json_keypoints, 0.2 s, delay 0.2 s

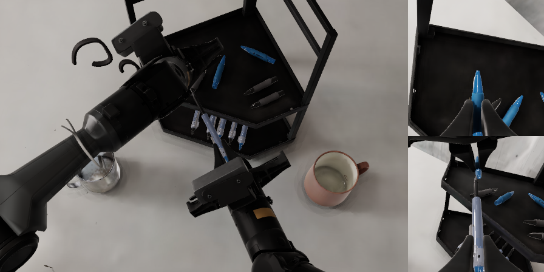R 298 -26 207, 85 43 -30, 51 -82 28, 9. L 430 58 223, 60 -2 -80, 48 -79 38, 10. Camera 3 -32 980, 38 5 -92, 12 -99 0
{"right": {"points": [195.4, -76.9, 243.6, 290.3, -13.7, 203.1, 305.2, -37.8, 211.2]}, "left": {"points": [357.9, 60.5, 318.5, 437.3, 46.1, 228.5, 422.9, 69.7, 216.9]}}

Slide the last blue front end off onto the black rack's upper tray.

{"right": {"points": [160.7, -55.3, 210.4, 255.9, 4.5, 167.3, 265.7, -12.8, 169.6]}, "left": {"points": [368.6, 58.9, 325.3, 444.8, 46.4, 233.0, 436.8, 63.4, 226.2]}}
